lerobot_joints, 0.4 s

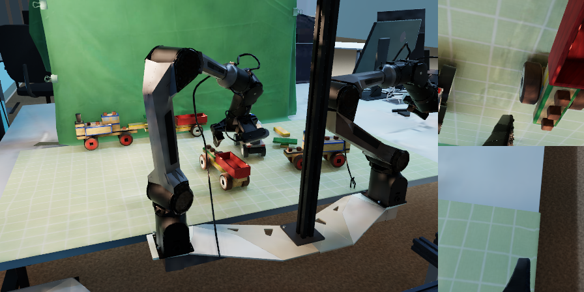R joints -82 35 -32 1 44 -1, 33 -498 205, 9 -75 -66, -99 -15 4, 72. L joints -62 88 -60 35 57 90, 243 66 131, 52 3 -86, -17 98 -7, 79. Camera -689 424 499, 88 -31 -36, -33 -94 0
{"right_j1.pos": -81.9, "right_j2.pos": 34.8, "right_j3.pos": -31.7, "right_j4.pos": 0.9, "right_j5.pos": 43.6, "right_j6.pos": -1.4, "right_grip.pos": 72, "left_j1.pos": -61.9, "left_j2.pos": 87.8, "left_j3.pos": -60.2, "left_j4.pos": 34.8, "left_j5.pos": 57.3, "left_j6.pos": 90.2, "left_grip.pos": 79}

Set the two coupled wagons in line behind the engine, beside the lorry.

{"right_j1.pos": -81.9, "right_j2.pos": 34.8, "right_j3.pos": -31.7, "right_j4.pos": 0.9, "right_j5.pos": 43.6, "right_j6.pos": -1.4, "right_grip.pos": 72, "left_j1.pos": -62.1, "left_j2.pos": 88.7, "left_j3.pos": -56.3, "left_j4.pos": 35.7, "left_j5.pos": 54.7, "left_j6.pos": 90.9, "left_grip.pos": 78}
